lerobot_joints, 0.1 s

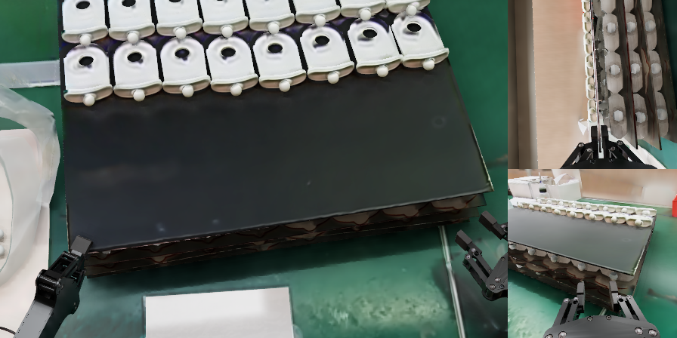R joints -26 8 21 -93 11 -13 50, 384 -245 96, 85 52 -13, 52 -85 1, 31. L joints 21 15 -3 -88 86 -31 24, 416 201 95, 88 -47 -3, -4 0 -100, 4. Camera 118 40 905, 42 -5 -91, -11 -99 0
{"right_j1.pos": -25.5, "right_j2.pos": 7.8, "right_j3.pos": 20.7, "right_j4.pos": -93.0, "right_j5.pos": 10.6, "right_j6.pos": -13.2, "right_j7.pos": 50.2, "right_grip.pos": 44, "left_j1.pos": 21.0, "left_j2.pos": 15.3, "left_j3.pos": -3.0, "left_j4.pos": -87.9, "left_j5.pos": 86.0, "left_j6.pos": -31.4, "left_j7.pos": 23.7, "left_grip.pos": 6}

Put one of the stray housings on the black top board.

{"right_j1.pos": -25.5, "right_j2.pos": 7.8, "right_j3.pos": 20.7, "right_j4.pos": -93.0, "right_j5.pos": 10.6, "right_j6.pos": -13.2, "right_j7.pos": 50.2, "right_grip.pos": 43, "left_j1.pos": 22.0, "left_j2.pos": 15.2, "left_j3.pos": -3.9, "left_j4.pos": -90.9, "left_j5.pos": 83.9, "left_j6.pos": -32.1, "left_j7.pos": 19.5, "left_grip.pos": 0}
